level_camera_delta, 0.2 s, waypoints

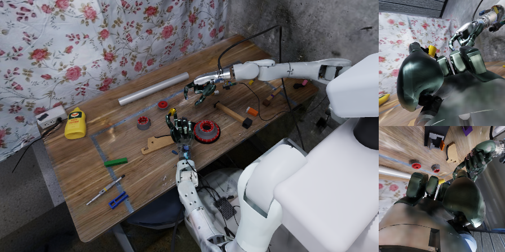R 10 787 716, -54 56 -63, 82 17 -55, 39, tips 40 -132 245, 41 -183 245, 37 -138 147, 59 -137 142, 72 -143 123. L -77 785 638, -25 -81 53, 32 45 83, 69, tips -40 134 233, -40 218 231, -9 153 138, 12 156 132, 27 165 118. Camera 1002, 0 81 59, 100 0 0

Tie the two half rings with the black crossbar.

R463470480501492510502t500499500i500501500 L500500500500500500457t500499500i500500500r500500500
